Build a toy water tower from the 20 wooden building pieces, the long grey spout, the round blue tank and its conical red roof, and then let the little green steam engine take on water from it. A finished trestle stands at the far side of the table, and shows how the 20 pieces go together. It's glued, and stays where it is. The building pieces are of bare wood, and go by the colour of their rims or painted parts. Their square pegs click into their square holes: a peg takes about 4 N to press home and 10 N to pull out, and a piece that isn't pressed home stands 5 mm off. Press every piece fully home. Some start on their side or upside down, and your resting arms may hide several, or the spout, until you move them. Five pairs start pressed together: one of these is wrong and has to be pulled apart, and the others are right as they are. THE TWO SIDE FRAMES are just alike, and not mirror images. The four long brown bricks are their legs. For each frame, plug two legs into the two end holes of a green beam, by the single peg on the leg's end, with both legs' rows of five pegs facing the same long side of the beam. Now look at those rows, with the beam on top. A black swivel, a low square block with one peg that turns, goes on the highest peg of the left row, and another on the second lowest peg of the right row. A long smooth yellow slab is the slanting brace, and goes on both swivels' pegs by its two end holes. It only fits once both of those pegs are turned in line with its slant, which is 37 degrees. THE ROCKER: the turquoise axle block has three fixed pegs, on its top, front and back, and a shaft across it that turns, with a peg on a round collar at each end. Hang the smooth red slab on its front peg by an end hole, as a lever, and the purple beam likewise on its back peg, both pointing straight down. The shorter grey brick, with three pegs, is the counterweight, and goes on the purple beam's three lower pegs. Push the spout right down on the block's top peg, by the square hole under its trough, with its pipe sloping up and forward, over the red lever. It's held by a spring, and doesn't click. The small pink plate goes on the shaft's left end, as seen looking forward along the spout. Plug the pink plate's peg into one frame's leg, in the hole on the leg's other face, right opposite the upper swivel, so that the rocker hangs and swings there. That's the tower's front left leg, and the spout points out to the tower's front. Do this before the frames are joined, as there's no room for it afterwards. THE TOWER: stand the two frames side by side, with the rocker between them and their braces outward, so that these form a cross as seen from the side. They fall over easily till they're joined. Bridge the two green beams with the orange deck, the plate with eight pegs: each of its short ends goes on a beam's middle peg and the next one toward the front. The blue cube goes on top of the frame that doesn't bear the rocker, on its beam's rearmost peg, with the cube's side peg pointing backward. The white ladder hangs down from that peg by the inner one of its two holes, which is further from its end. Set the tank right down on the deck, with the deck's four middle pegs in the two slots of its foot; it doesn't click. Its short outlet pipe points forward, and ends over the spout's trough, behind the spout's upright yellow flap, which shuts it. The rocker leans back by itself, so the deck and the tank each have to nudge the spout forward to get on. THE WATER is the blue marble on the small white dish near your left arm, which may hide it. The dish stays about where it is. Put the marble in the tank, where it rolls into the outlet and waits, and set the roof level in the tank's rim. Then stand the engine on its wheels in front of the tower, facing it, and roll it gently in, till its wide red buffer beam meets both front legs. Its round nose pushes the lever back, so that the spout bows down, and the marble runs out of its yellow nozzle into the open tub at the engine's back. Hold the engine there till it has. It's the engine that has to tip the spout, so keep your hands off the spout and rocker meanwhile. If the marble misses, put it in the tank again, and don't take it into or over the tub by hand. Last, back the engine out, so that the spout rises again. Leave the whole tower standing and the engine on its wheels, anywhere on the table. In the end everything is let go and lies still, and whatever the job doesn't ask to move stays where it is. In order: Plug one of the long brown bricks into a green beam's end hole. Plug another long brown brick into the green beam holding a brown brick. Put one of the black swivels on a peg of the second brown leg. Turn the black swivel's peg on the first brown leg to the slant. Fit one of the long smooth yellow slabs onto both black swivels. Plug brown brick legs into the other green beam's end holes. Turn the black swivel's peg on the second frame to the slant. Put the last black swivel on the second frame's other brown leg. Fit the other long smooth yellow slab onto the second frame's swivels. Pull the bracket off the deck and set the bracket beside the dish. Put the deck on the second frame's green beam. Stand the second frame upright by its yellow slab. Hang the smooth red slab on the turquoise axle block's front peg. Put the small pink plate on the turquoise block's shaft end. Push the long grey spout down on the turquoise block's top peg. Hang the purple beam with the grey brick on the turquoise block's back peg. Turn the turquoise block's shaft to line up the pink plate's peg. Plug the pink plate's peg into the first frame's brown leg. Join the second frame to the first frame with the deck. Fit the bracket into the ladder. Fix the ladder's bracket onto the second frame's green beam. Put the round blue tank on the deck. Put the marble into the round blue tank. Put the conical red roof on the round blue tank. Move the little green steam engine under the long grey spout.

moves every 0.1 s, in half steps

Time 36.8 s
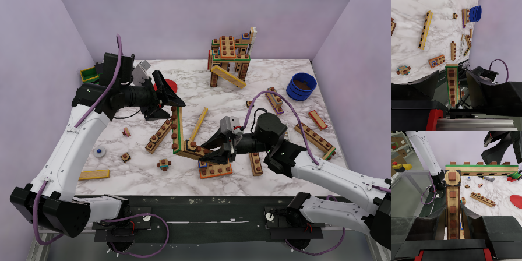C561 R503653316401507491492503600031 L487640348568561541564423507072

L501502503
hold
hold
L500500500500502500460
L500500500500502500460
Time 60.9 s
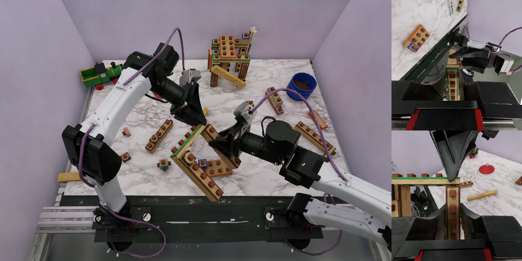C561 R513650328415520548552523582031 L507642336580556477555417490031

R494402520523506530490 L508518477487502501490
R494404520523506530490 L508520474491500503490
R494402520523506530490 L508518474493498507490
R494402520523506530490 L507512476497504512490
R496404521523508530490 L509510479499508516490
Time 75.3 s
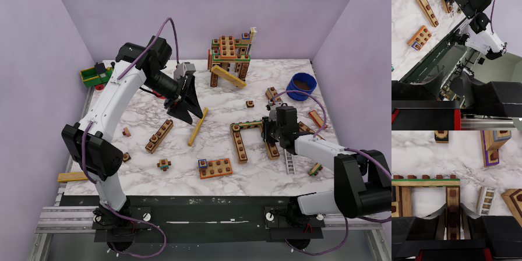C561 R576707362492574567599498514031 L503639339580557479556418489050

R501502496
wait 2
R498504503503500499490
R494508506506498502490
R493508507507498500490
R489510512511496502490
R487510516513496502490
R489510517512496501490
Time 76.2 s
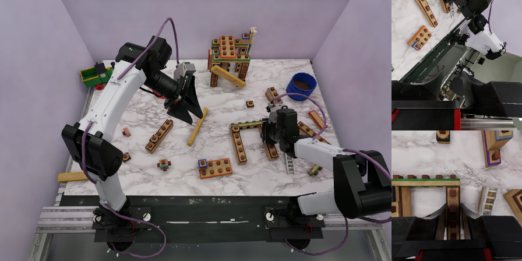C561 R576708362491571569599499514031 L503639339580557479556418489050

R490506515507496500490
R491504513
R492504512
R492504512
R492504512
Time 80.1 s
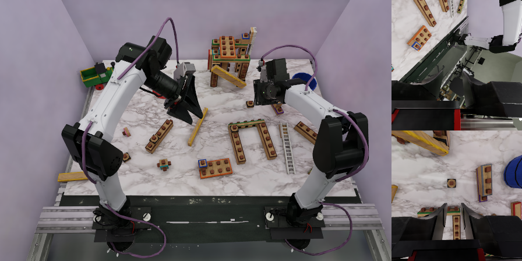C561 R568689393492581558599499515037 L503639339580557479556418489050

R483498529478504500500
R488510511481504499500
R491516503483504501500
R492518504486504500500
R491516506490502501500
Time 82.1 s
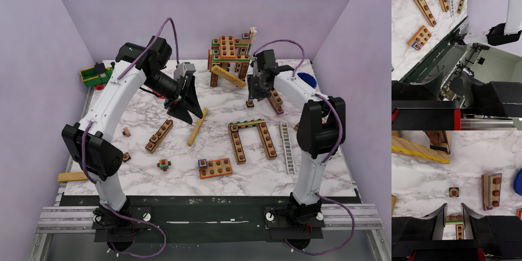C561 R565696400494588548599500513037 L503639339580557479556418489050

hold
R499498504
R499498504
R499498504
R501498503
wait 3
R500516507
R499530512
R498532513
R499538512
R501536510
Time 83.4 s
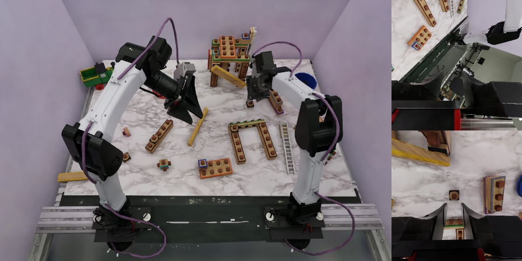C561 R564699401494588548599500513037 L503639339580557479556418489050

R501534510
R501528506
R502528504
R505526503
R506530502
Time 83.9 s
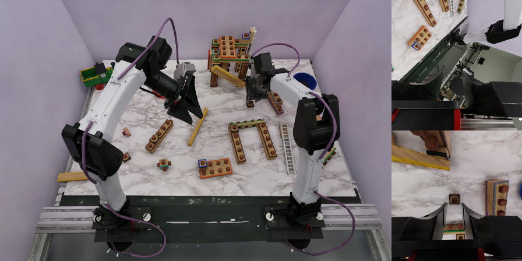C561 R564702403494587549599500513037 L503639339580557479556418489050

R507534500
R507532500
R508526498
R509524494
R507520493
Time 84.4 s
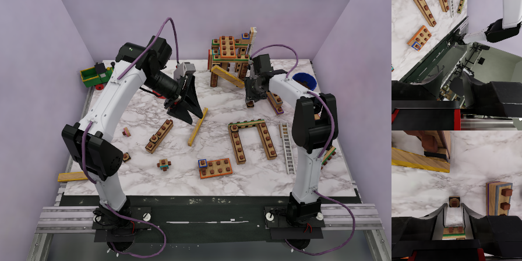C561 R564704404494587549599500513037 L503639339580557479556418489050

R507518493
R507518493
R508518491
R507518490
R504516491
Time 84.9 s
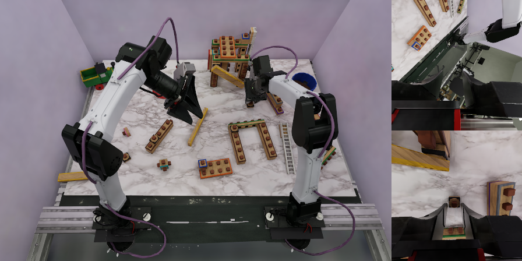C561 R564706404494587548599500513037 L503639339580557479556418489050

R503508495
hold
hold
hold
R503500499501500498463
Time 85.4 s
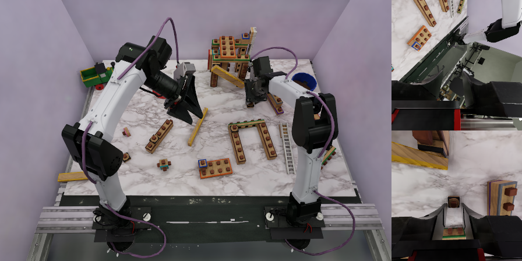C561 R564706403494587548599499513037 L503639339580557479556418489050

R500500500501500498463
R500498500500500500477
R498498499500500500488
R498498499500500500488
R500498500500500500488
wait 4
R501478498
R502458497
R505434482
R509412465
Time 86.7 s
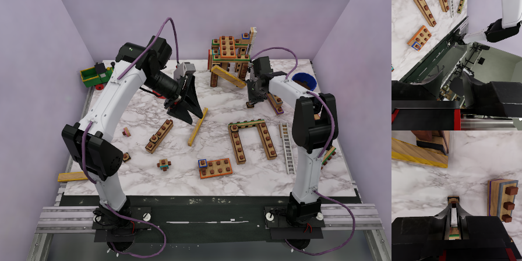C561 R565706402495588546599499513012 L503639339580557479556418489050

R515394438502498501490
R519380417506498502490
R522398402
R524424398
R522448409
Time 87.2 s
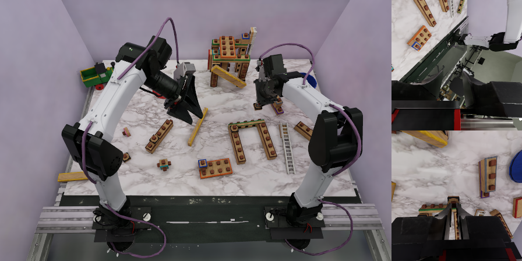C561 R568690387494587549599499513012 L503639339580557479556418489050

R523466407498498499490
R523470407
R520470408501496498490
R519470410
R519476410
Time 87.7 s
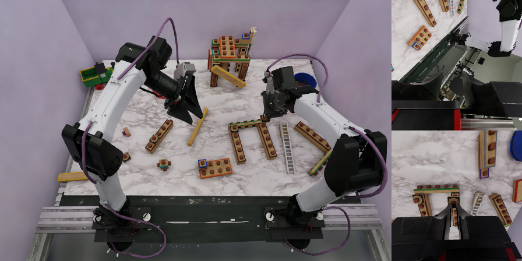C561 R572686370494587548599499514012 L503639339580557479556418489050

R519484410
R519496410
R519502417
R518506426
R514506440499498497490
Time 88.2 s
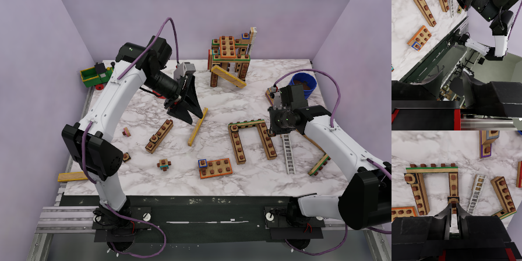C561 R576687354494587549599498515012 L503639339580557479556418489050

R510510456
R507516468
R506520477
R503516485
R502508494506498502490
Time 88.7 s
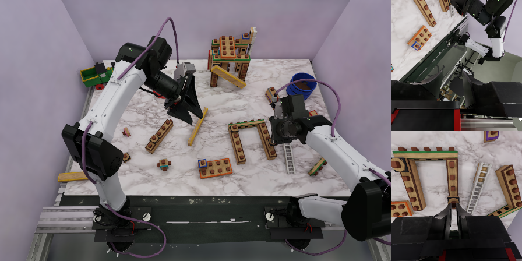C561 R577692347495589546599498515012 L503639339580557479556418489050

R498502499508498503490
R500502500509498501490
R500502500509498501490
R499500502507498500490
R499494504506498502490
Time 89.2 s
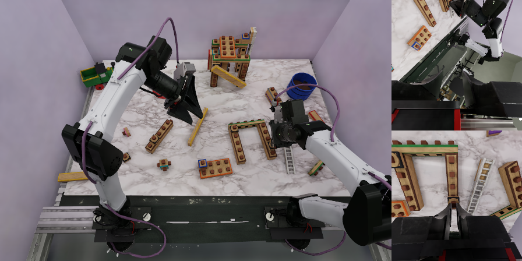C561 R577695346495589546599498515012 L503639339580557479556418489050

R499490509506498502490
R497490508506498502490
R497490508506498502490
R497490508506498502490
R498490506
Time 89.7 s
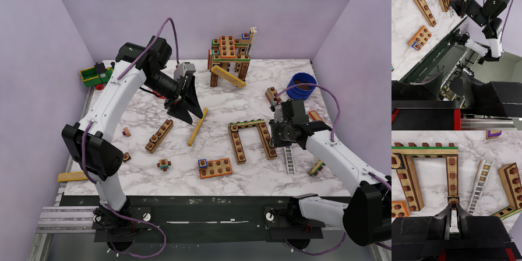C561 R577694346494588548599498516012 L503639339580557479556418489050

R499492504
R501496503
hold
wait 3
R498506499
R497510501503498499490
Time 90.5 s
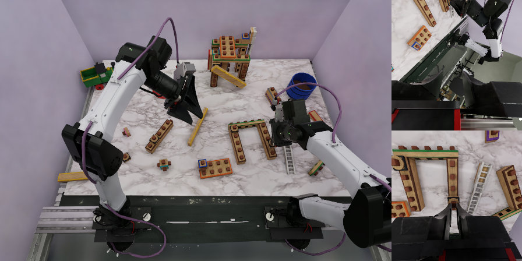C561 R577693347494587549599498516012 L503639339580557479556418489050

R497514501
R497516501
R496510502
R498510503
R497508501
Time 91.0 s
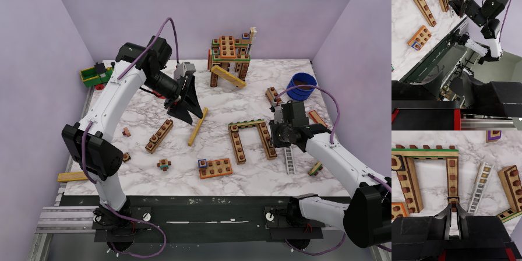C561 R577695347493586550599498517012 L503639339580557479556418489050

R498506499
R499506497
R499506497
R499506497
R499506497
R499506497
R499506497
R499506497
R499514483491500499490
R499522468486498500490
R497524465483498501490
R497524462481498499490
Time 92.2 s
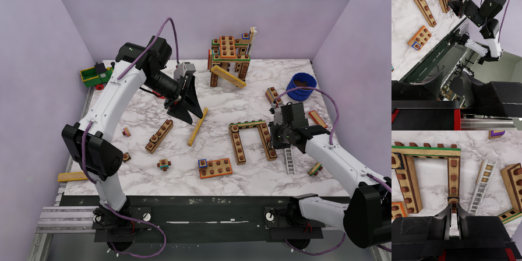C561 R577697346493587549599499517012 L503639339580557479556418489050

R496514466483498501490
R497516465481498499490
R497516462481498499490
R496518459478498500490
R499514468484500499490
R503510478488500497490
R505508482491500496490
R503504488492502497490
R503502492495502497490
R504498498497502498490
R503496502499502497490
R504494508502502497490
R503494509
R503492509
R503494507
R503494507
R502492508
R502494508
R503494507
R503494507
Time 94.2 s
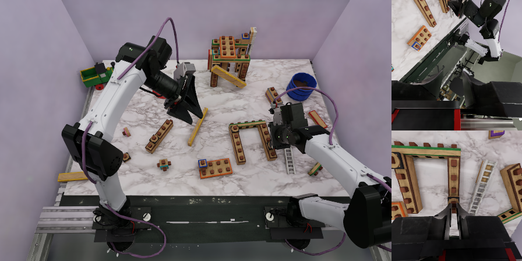C561 R577697346493587549599498517012 L503639339580557479556418489050

R503494507
R503494507
R503494507
R501494506
R501494503
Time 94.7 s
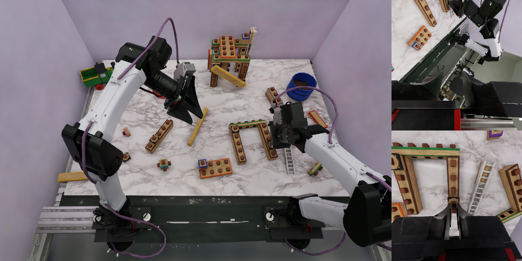C561 R578697347495587549599497516012 L503639339580557479556418489050

R501494503
R499496502
R499496502
R497496501
hold
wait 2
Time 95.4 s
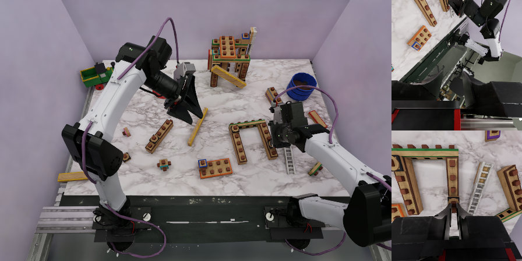C561 R578696347495586550599496516012 L503639339580557479556418489050

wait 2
R503522478490496501490
R507544457479494498490
R509552451477494499490
R512564436468494501490
R515576419461496505490
R514570425460496500490
R509564429458494494490
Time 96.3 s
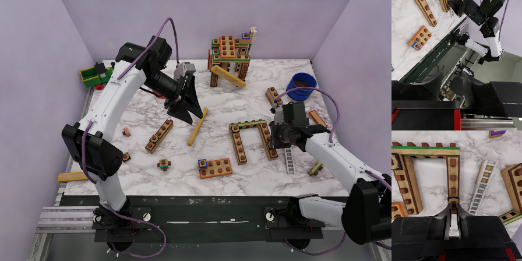C561 R578698347492587548599500517012 L503639339580557479556418489050

R507560428461492486490
R507558428466494482490
R510560423472494484490
R513564420476496486490
R517564417476498496490
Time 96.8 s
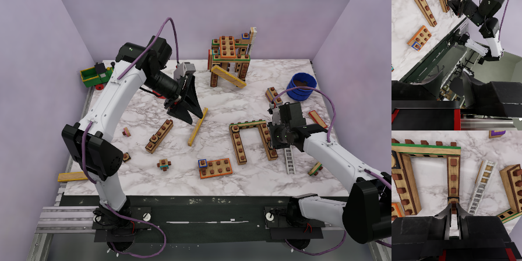C561 R578698346495587549598495518012 L503639339580557479556418489050

R517566417472498503490
R516564422464498500490
R511562426459498497490
R505542453473496494490
R501520484488496497490
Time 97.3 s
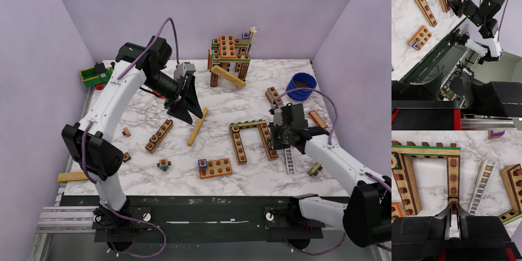C561 R578698346494587550598497518012 L503639339580557479556418489050

R501500506503496499490
R497478529516498501490
R497480529514498500490
R498480528513498502490
R498486521512498501490
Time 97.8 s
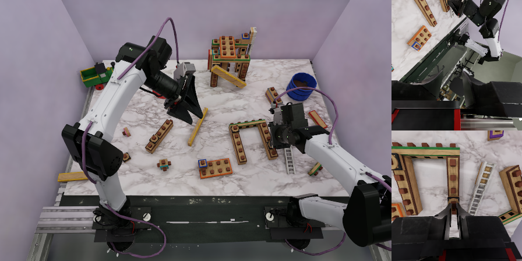C561 R578698347493586550598497518012 L503639339580557479556418489050

R500492514507498500490
R498494513507496500490
R500494514507498500490
R500494514507496500490
R498494513507496500490
R500494514507496500490
R498494513507496500490
R498494513507498500490
R498496511507498500490
R499496509
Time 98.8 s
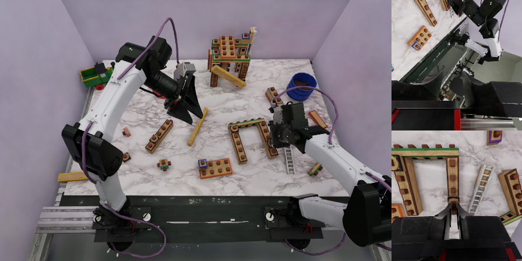C561 R577697348493585552598497519012 L503639339580557479556418489050

R499498504
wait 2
R502502497
R502502497
R502502494
R501504496
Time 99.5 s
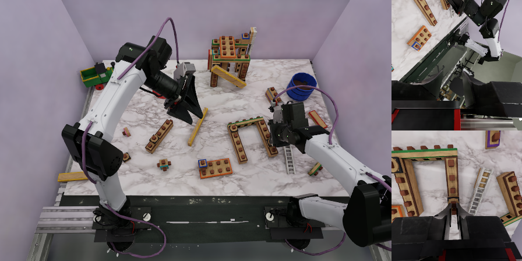C561 R577697349492584554598497519012 L503639339580557479556418489050

R501504496
R502506494
R502504494
R501504496
R501504496
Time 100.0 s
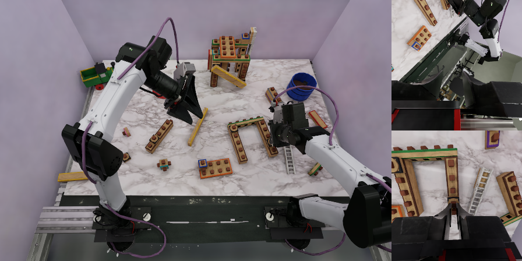C561 R577696349492584554598496519012 L503639339580557479556418489050

R501504496
R501504496
R501504496
R501504496
R501504496
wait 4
R504522479485498497490
R508542459471496493490
R510552449459496497490
R513558444448498502490
R508548448455496492490
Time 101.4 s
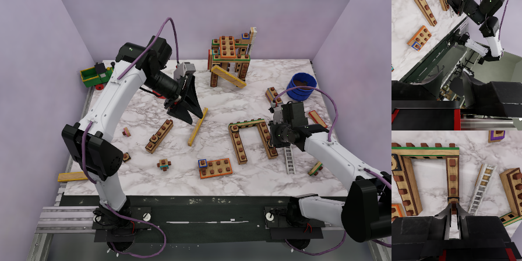C561 R578698348492587548598499519012 L503639339580557479556418489050

R501546448460494481490
R504546440476492475490
R507554432485494476490
R514558428487498491490
R518562426485500504490
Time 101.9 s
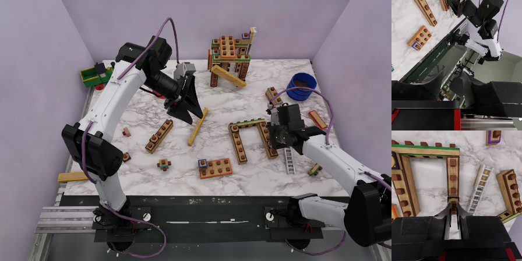C561 R578698348497584554598491520013 L503639339580557479556418489050

R519560431471500512490
R518558437457500517490
R515572409441496502490
R514584382429494484490
R515584380432494479490
